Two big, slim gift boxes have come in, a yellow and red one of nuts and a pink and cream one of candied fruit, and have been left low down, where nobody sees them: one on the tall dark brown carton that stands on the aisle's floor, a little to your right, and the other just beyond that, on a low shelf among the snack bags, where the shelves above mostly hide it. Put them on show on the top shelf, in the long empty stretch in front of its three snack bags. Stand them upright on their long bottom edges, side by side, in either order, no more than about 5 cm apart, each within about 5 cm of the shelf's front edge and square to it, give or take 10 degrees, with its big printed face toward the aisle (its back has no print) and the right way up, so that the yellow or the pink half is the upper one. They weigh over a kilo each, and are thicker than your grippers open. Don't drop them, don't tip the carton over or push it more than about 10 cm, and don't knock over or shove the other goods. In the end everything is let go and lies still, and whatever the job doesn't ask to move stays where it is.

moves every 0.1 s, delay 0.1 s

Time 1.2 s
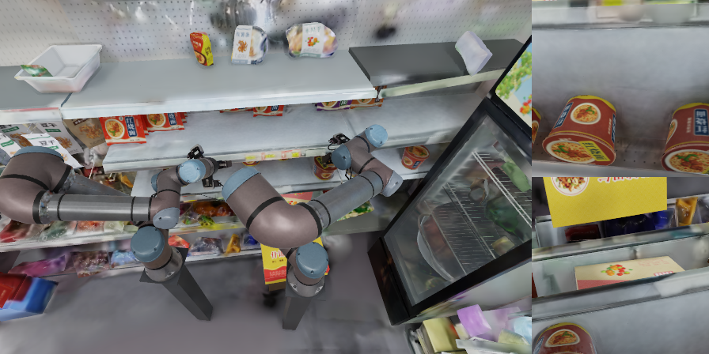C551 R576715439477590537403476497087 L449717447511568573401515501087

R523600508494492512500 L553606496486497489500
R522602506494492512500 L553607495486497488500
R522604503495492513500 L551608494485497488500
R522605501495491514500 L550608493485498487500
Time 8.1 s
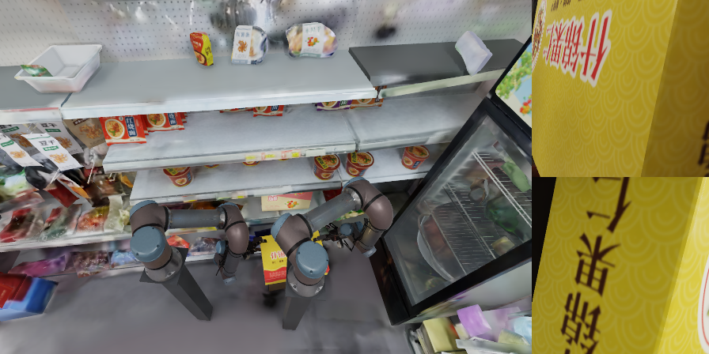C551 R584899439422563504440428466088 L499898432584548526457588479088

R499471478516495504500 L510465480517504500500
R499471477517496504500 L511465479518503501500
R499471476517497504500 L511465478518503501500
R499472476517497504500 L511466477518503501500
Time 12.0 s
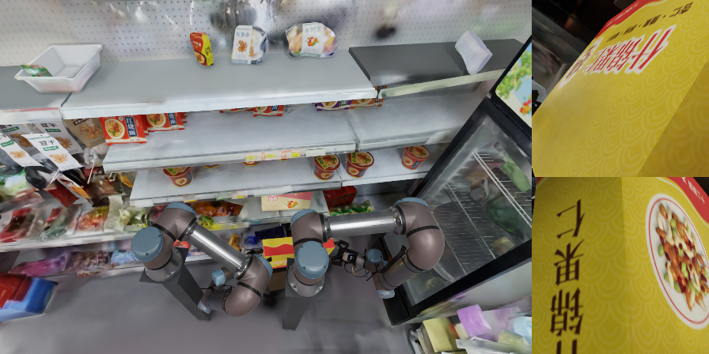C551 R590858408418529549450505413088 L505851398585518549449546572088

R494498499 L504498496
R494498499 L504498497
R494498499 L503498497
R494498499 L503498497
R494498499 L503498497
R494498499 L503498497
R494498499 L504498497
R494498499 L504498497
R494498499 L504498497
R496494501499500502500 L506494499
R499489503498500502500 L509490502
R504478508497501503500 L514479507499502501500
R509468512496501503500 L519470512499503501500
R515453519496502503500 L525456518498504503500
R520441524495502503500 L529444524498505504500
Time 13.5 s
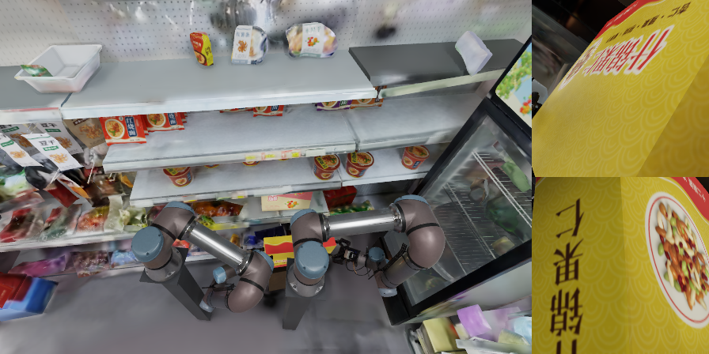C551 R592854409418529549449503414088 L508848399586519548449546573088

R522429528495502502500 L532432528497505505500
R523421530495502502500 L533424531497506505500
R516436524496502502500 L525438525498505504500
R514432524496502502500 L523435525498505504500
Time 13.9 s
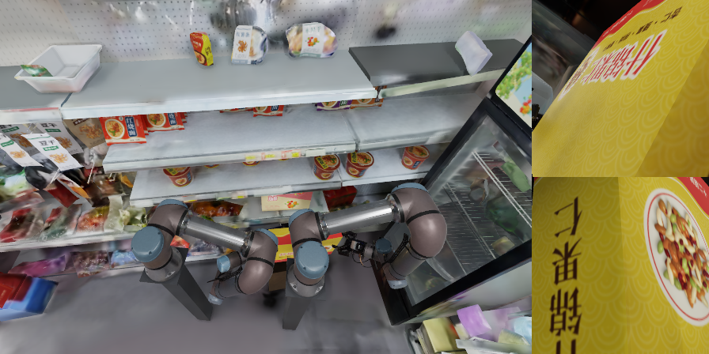C551 R599839416419530550447499415088 L515833406586524545450545574088

R512429524496502502500 L521431526498505504500
R511420525496502502500 L519422527498505505500
R510412526495502502500 L518414528498505505500
R505430519496501502500 L513432521498504504500
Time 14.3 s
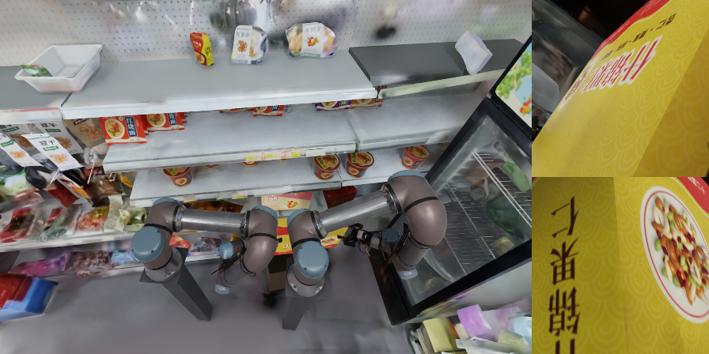C551 R604822421420531551445496416088 L520818412587528541450544575088

R501428518496501502500 L509429520498504504500
R499425517496501502500 L506426520498504504500
R495416517496501502500 L502418520499504505500
R492409518495501502500 L499410520499505505500
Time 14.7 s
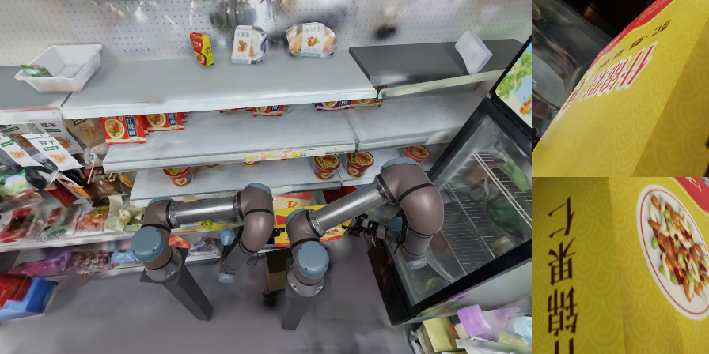C551 R607804426420532551444493417088 L522801418587533538451543576088

R491428513496501502500 L498429514499504504500
R487426512497500502500 L494427512499504504500
R484425510 L491424510499504504500
R480418509499499500500 L486417509499503504500
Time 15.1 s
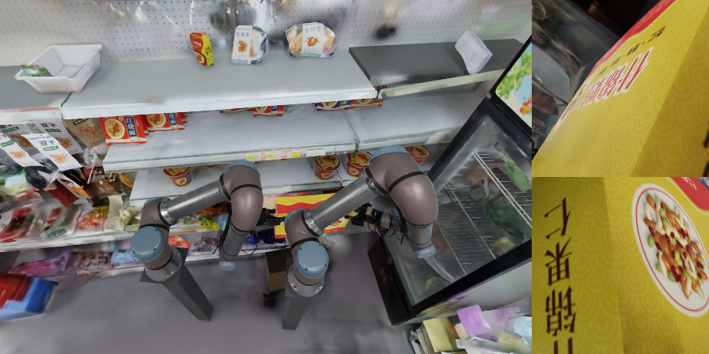C551 R606785430421533551443490418088 L522782422586537535451542577088

R476411508 L482410508499503504500
R478430506 L484430505499503503500
R475430504 L480429503500503502500
R471428503 L477428502500503502500
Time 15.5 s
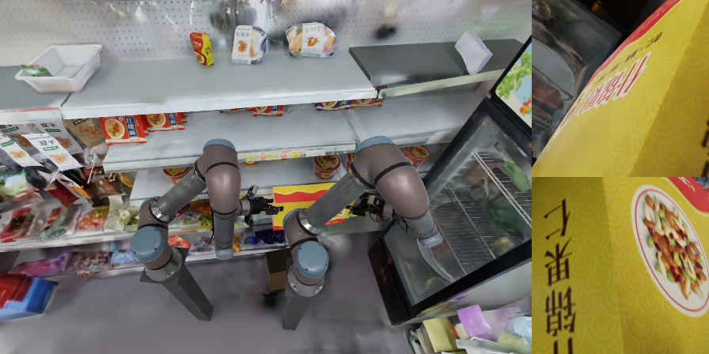C551 R603766433421534551443490418088 L518763425585540533451540577088

R467424502499499500500 L472423500500502503500
R463419501 L469418499500502503500
R460419499499498500500 L465418497500502503500
R458420498 L463419495500502503500
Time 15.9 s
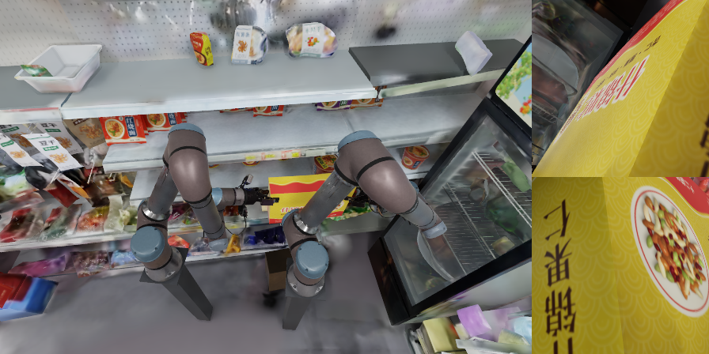C551 R597748434421535550443490418088 L512746426585543532451539578088

R457422497 L462422494500502503500
R457424496499498500500 L462424494
R457426495 L462426493500501502500
R458428495 L463428493500501502500
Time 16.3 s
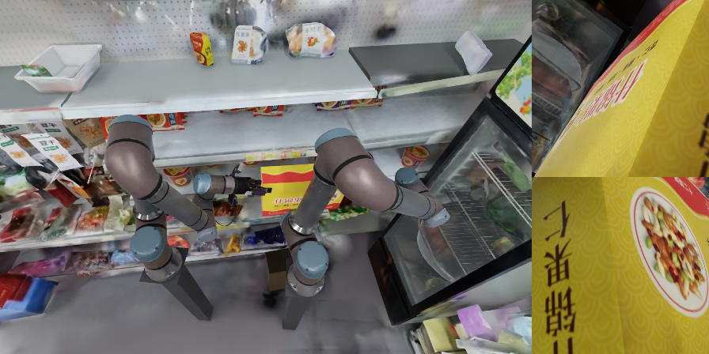C551 R588730434421535550444490418088 L503727425584545531451538578088

R458429495500498499500 L463429493
R458430495 L463430493500502502500
R458430495 L462429493
R457429495500498499500 L461428493500502502500
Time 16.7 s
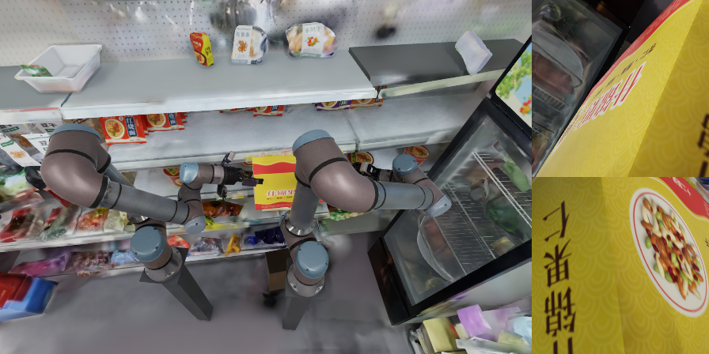C551 R579713433420536549445491417088 L494711425583547531450537578088

R455427494 L460425492
R454425494 L458423491500501502500
R452422493499498500500 L455420491500501503500
R461440494 L465438492
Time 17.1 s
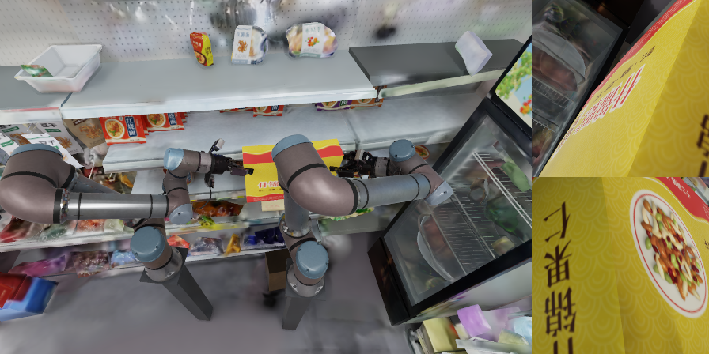C551 R569696433420536548446491417088 L484694424582549530450536579088

R460438494 L463436492
R458436493499498499500 L461434491500501502500
R454429493 L457427491
R450423492 L453422490500501502500
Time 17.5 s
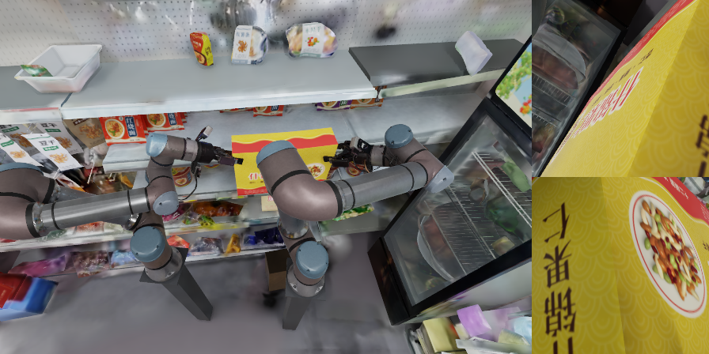C551 R560680432420537547447491416088 L475678423581551530449535579088

R459439493 L463438492
R458437493 L462437491
R456436492 L460435491500501502500
R452429492500499499500 L456428490
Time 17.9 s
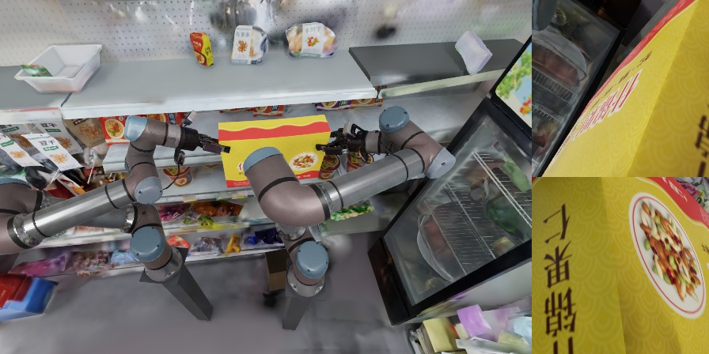C551 R550664431420538546447491416088 L465662421580552529449534579088

R447424491 L451423489501501502500
R457440492 L462439491
R456438491500498499500 L460438490
R454437491 L459436490500501502500
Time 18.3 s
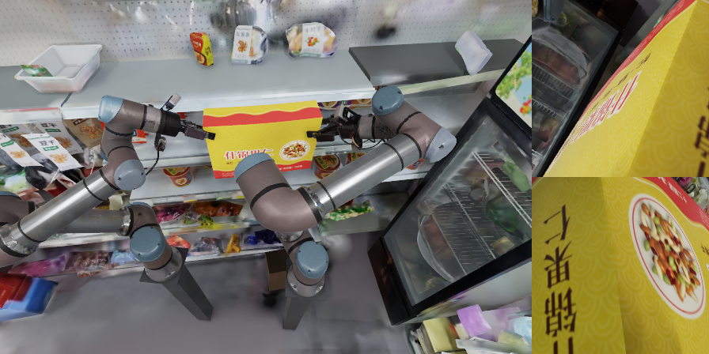C551 R539648430420538546447491415088 L454646420579553529449533579088

R450430490 L454430489
R446425489 L450425489
R456441491 L462442491
R455440490500499499500 L460440491500501502500
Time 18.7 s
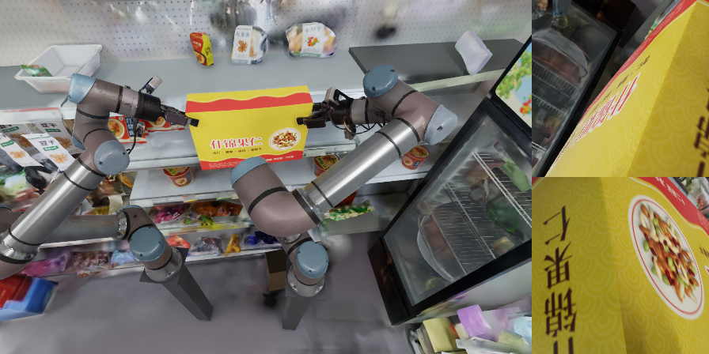C551 R529632429419539545448491415088 L444630419579555529448532579088

R453438490 L459438490
R448432489 L455432490
R446428488500498499500 L452428489501501502500
R457444490 L463444491
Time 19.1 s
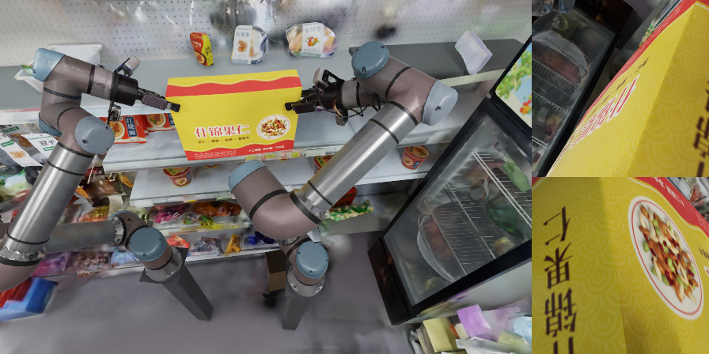C551 R518617428419539544449492415088 L433616417578556529448531579088

R457444489 L463444491
R458446490 L464446491
R456444490 L463444492500501501500
R455443493500499499500 L462443495
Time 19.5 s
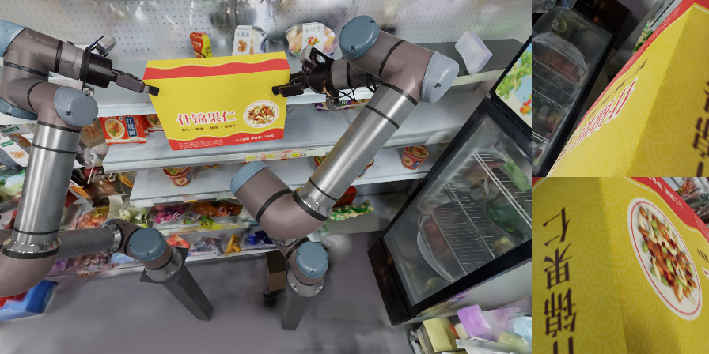C551 R508603426419540544450492414088 L423602416577557529447530580088

R455444496 L462443498
R458448502500498499500 L464448503
R461453506 L467452508501500499500
R467461509 L473461511
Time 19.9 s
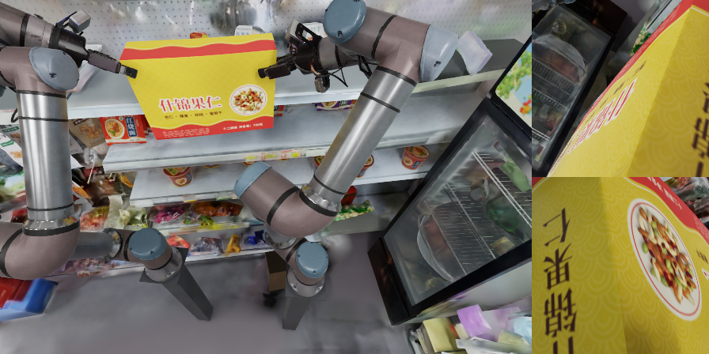C551 R498590426419541543450492414088 L413589416576558529447529580088

R473468510500498500500 L478469512
R478475511 L483476514501499499500
R481480513 L486480515
R483483514500498500500 L488483516500499498500
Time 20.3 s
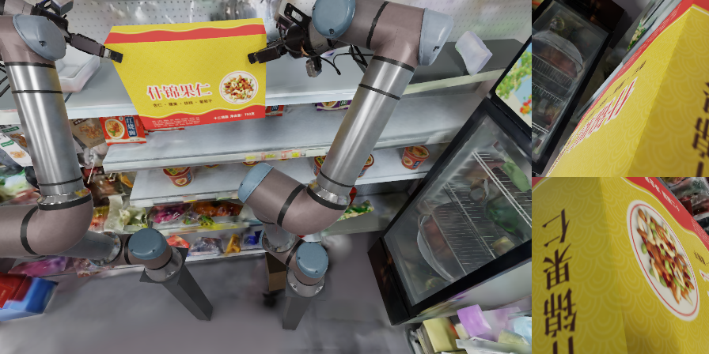C551 R492582430419541542451491413088 L407581419576558530446529579088

R484485515 L489485516
R486486514 L490486516
R487488516500498500500 L492488517
R488489517 L493490519501499498500
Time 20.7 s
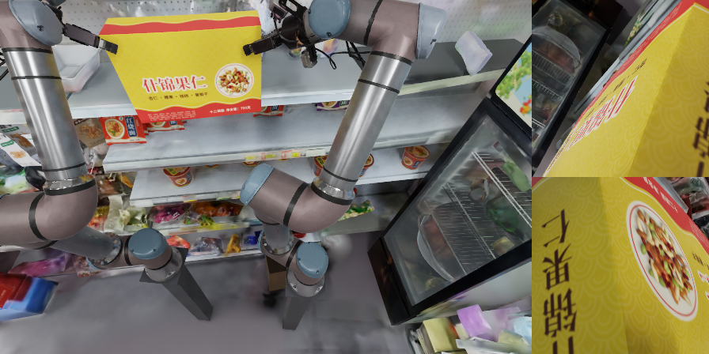C551 R489579434418541540452491413088 L404578424576557531446530578088

R489491519 L494491520
R489491520500498500500 L495492521
R489492520 L495492522
R490492520 L495492522501499498500
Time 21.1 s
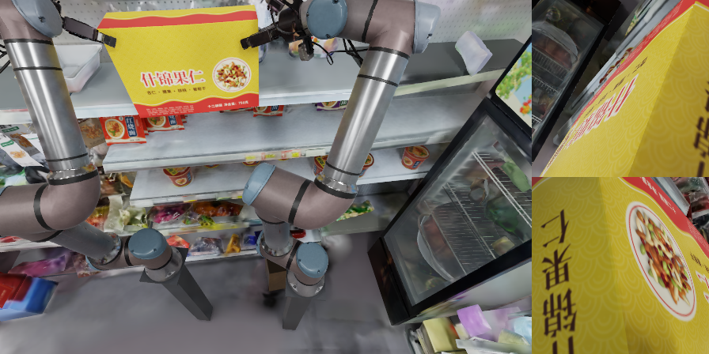C551 R488577439418542539453490412088 L402576429576557532445530578088

R491493516 L496494517
R492494516500498501500 L497495517
R493496517 L498496518
R493497519 L498497520
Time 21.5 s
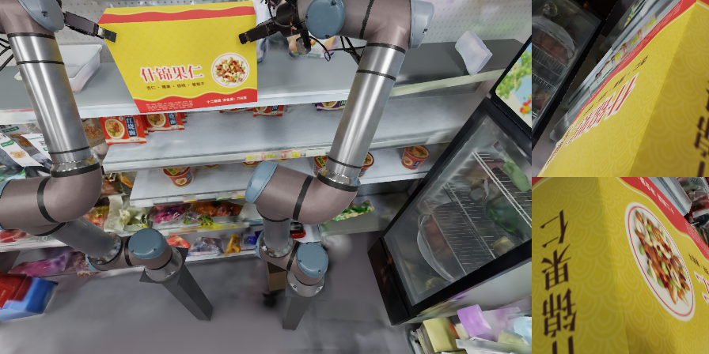C551 R486576444418542538454490412088 L401575434576556532445531577088

R493497520 L499498522500500498500
R493497521500498500500 L499498523
R493497521 L499498524500499498500
R493497521 L499498524
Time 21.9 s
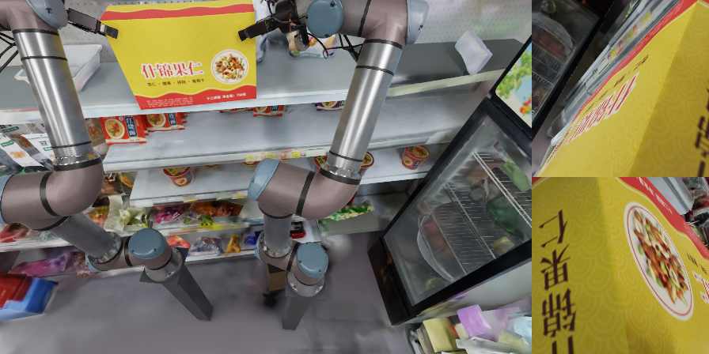C551 R486576449417542537455489411088 L400575439577555533444531577088

R493498521 L499498523
R493499521 L499498523
R493499520 L499499521
R494500519 L500500520
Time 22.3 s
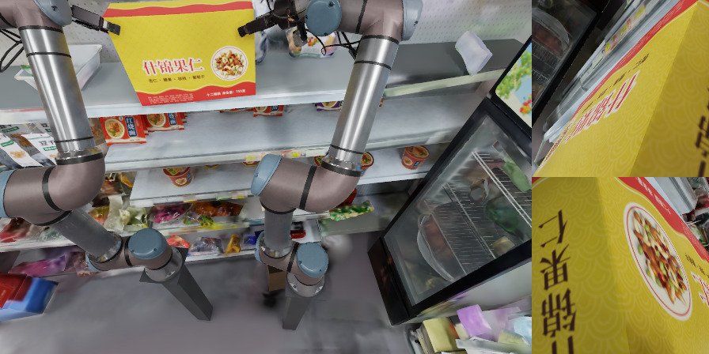C551 R485576455417542536456489411088 L400575445577555533444532576088

R494500517 L500500518
R495500515 L501500516
R495500513 L501500515
R495500512 L502500513
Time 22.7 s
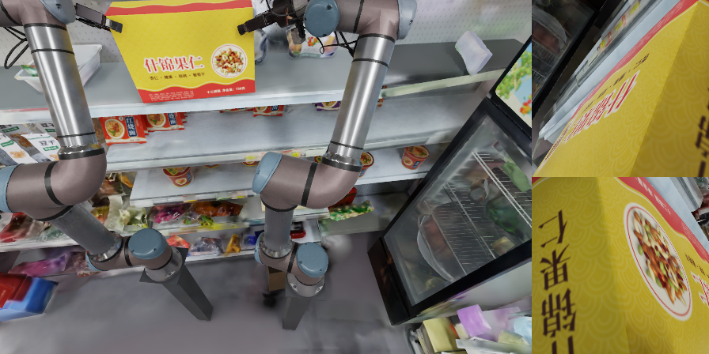C551 R484577460417542536456489411088 L399576450577555534444532576088

R495499510 L502499512
R495499509 L502499511
R495499508 L502499509
R495499507 L502499508
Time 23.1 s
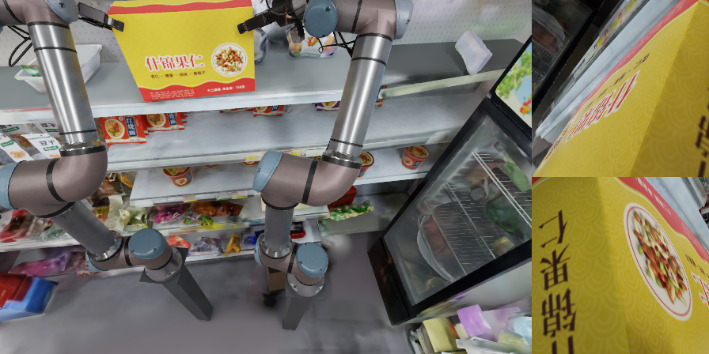C551 R484578463417542536456489411088 L399576453577555534444532576088

R496498506 L502499507
R496498505 L503499506
R496498504 L503499506
R496498503 L503499505
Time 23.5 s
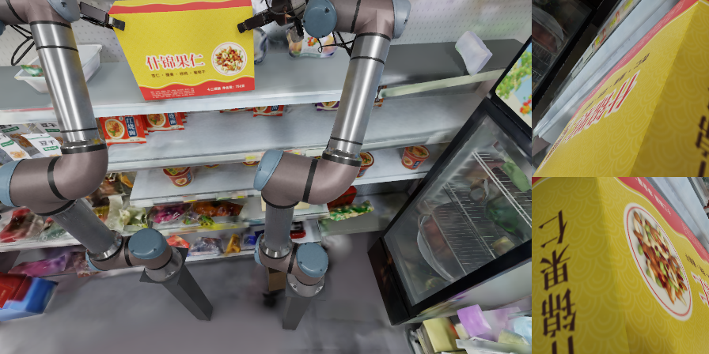C551 R484578465417542536456489411088 L399577455577555534444532576088

R496498502 L503498505
R496497502 L503498504
R496497502 L503498504
R496497501 L503498503
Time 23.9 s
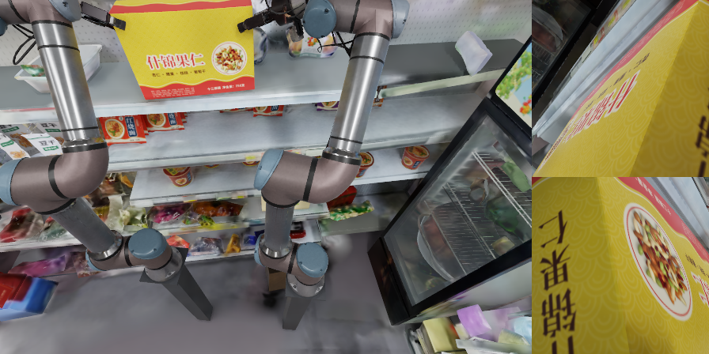C551 R484578467417542536456489411088 L398577457577555534444532576088

R496497501 L503498503
R497497500 L503498502
R497497500 L503498502
R497497500 L503498502
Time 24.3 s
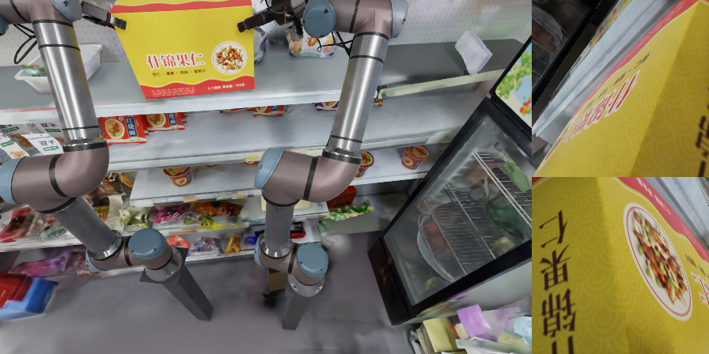C551 R483578468417542536456489411088 L398577458577555534444532576088

R497497501 L503498502
R496498501 L503498503
R496498502 L503498503
R496498501 L503499503
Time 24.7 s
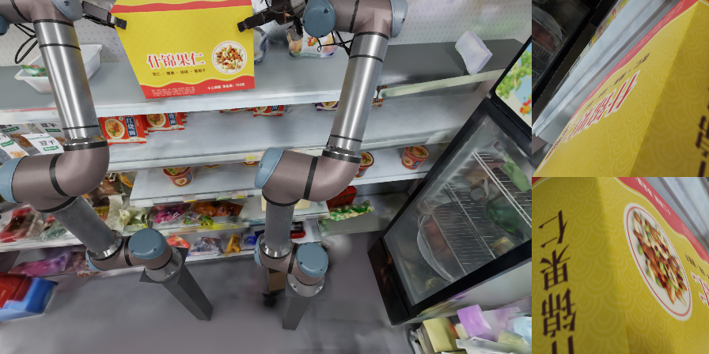C551 R483578468417542536456489411088 L398577458577555534444532576088

R496498500 L503498502
R497498499 L503498501
R497498499 L503498500
R497498498 L504498499
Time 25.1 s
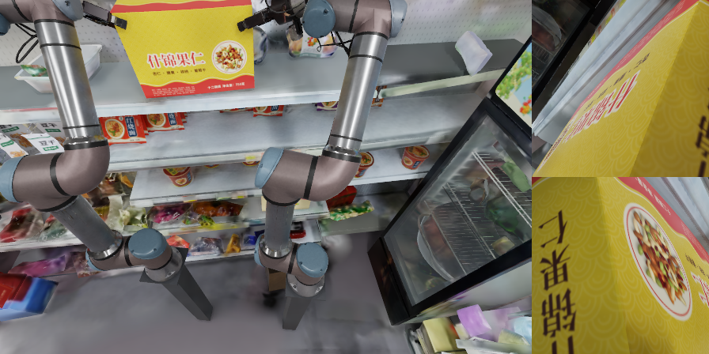C551 R483578469417542536456489411088 L398577459577555534444532576088

R497497498 L504498499
R497497498 L504498499
R497497498 L504498499
R497497497 L504498499
R497497497 L503498498
R497497497 L503498498
R497497497 L503498498
R497497497 L503498498
R497497497 L503498498
R497497497 L503498499
R497499497 L503500499
R497502498 L503502499
R497504498 L503504500
R496504498 L503505499
R496504498 L504505499
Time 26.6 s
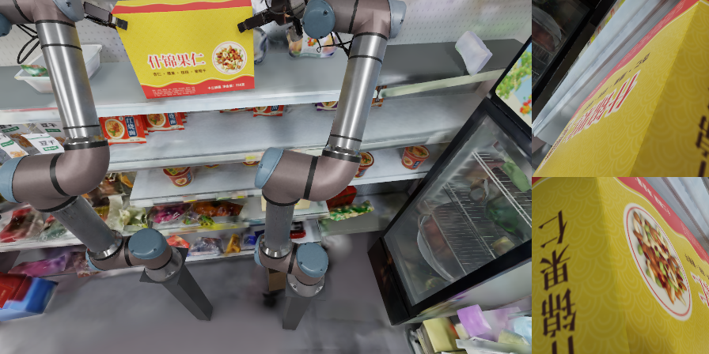C551 R483580470417543536456489411088 L398578460577555533444532576088

R496503499 L504504500
R496503499 L504504501
R496502499 L504503501
R496501499 L504502501
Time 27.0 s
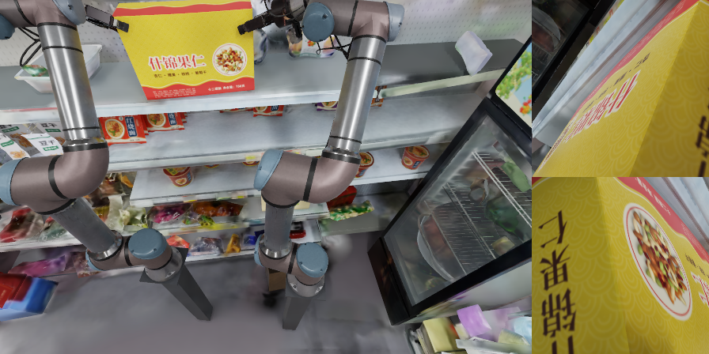C551 R483581470417542536456489411088 L398580460577555534444532576088

R496500499 L503501501
R496500499 L503502501
R496500499 L503502501
R496500499 L503502501
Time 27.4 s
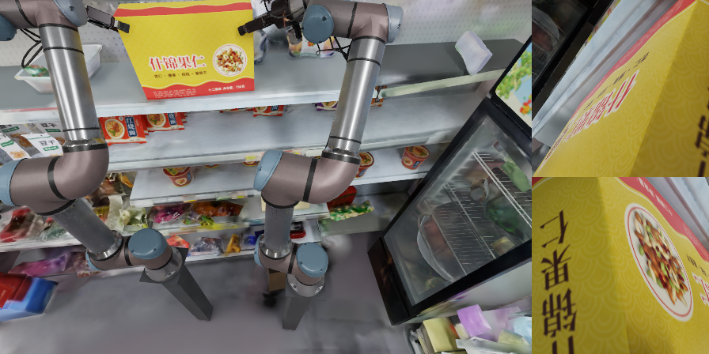C551 R483582471417542536455489411088 L398580461577555534444532576088

R496499499 L502502501
R497499499 L502502502
R497499499 L502502502
R497499500 L501503503
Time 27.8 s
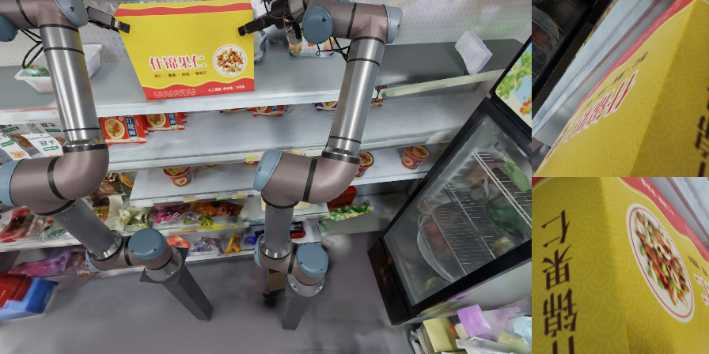C551 R483583471417542536455489411088 L398580461577554534444531577088

R498500501 L501503503
R498500501 L501503503
R498499500 L501503503
R498499500 L501502502
R497498499 L501502501
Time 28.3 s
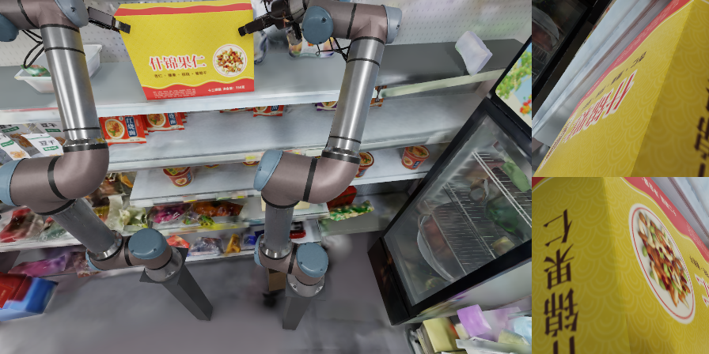C551 R483583472417542536456489411088 L398581462577554534444531577088

R497498499 L502502501
R497498498 L502501500
R497498498 L502501500
R497498498 L502501500
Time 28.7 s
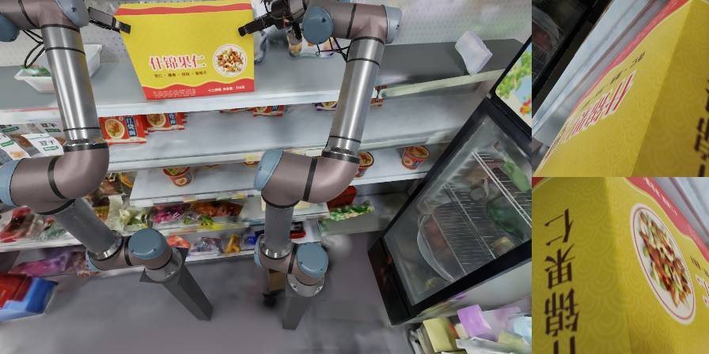C551 R483583472417542536456489411088 L398581462577554534444531577088

R497498498 L502501500
R497498498 L502501500
R497498498 L502501499
R497498498 L502501499
R497498497 L502501499
R497498497 L502501499
R502498493 L499500493
R507497488 L495500487
R515499477 L493502475
R523501469 L491503464501500500500
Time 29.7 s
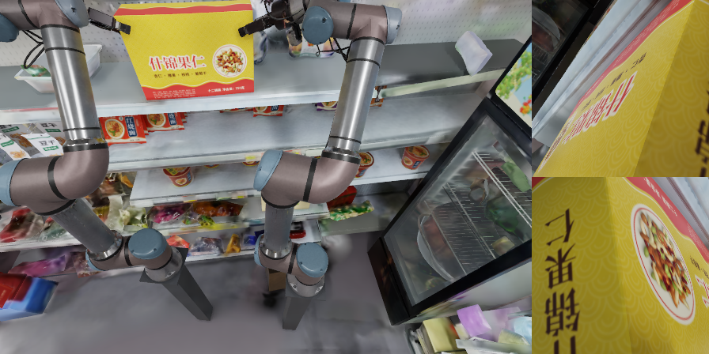C551 R484583471417542536456489411087 L398581461577554533444532577087

R528511466 L497511459
R531519466499500501500 L503518457502499501500
R534534468499501501500 L517532458503499503500
R537547470498502501500 L528544459505499504500
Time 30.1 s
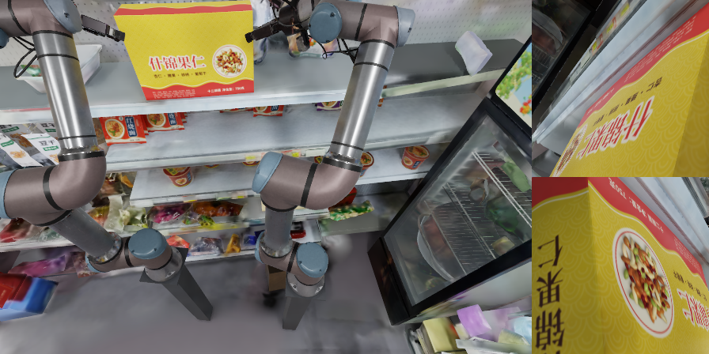C551 R490585464417542536456489411087 L396584453577554534444531577087

R543562470498503501500 L542560459506501504500
R548575470498504502500 L553572459507502504500
R552583471498504503500 L562582462508504502500
R554588471499504504500 L567588466508505500500
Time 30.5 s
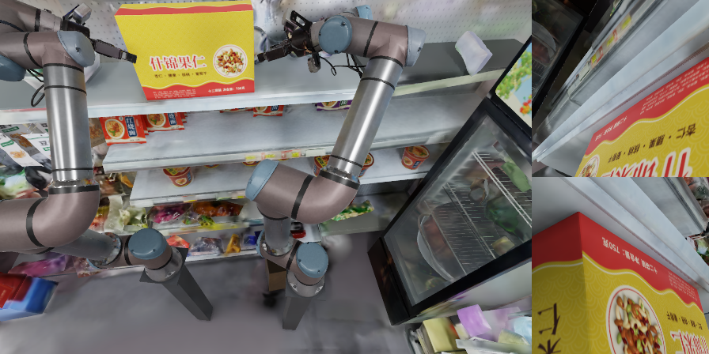C551 R500599456417542537454487412087 L405596443575555536443526578087

R554588474499503504500 L572592471508507497500
R554588475500503505500 L574593476508509495500
R553587478501503506500 L576594481507510493500
R552586481501503507500 L576594485507511492500
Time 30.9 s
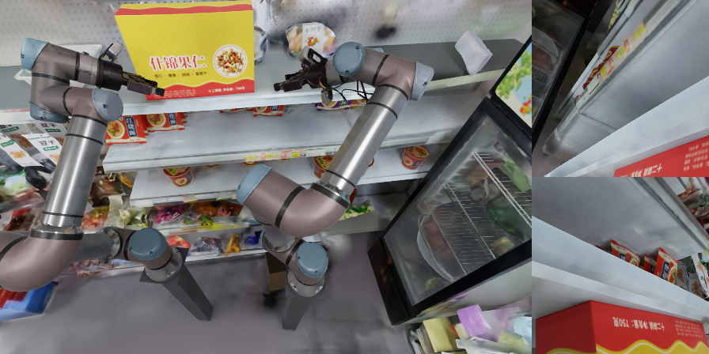C551 R513620450417540539452485413087 L421617435578552536448521583087

R552586484502503508500 L576595488506511492500
R551587487502503508500 L575596490506510492500
R551587490503503509500 L573598493506509493500
R550588493504503509500 L572599495506508494500
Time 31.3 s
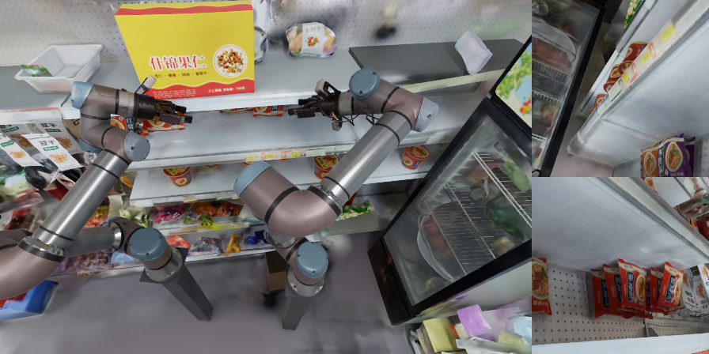C551 R525641446415534541451483414087 L440640432584545531457520588087

R550588496505503510500 L570600497506506494500
R550589499505503511500 L568601498505505495500
R550589502506503511500 L566602500505504496500
R550590504506502512500 L564603502505503496500
